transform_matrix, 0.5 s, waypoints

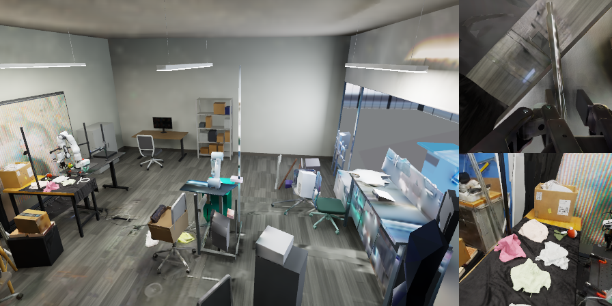R 111 -251 46, -10 -3 -99, -71 70 5, 30. Camera 3613 3814 1968, -91 -23 -34, -24 97 0
matrix: -0.700 -0.708 -0.097 0.111 -0.709 0.705 -0.026 -0.251 0.087 0.051 -0.995 0.046; gripper: 0.030

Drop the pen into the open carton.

matrix: -0.694 -0.711 -0.110 0.112 -0.713 0.700 -0.026 -0.254 0.095 0.060 -0.994 0.040
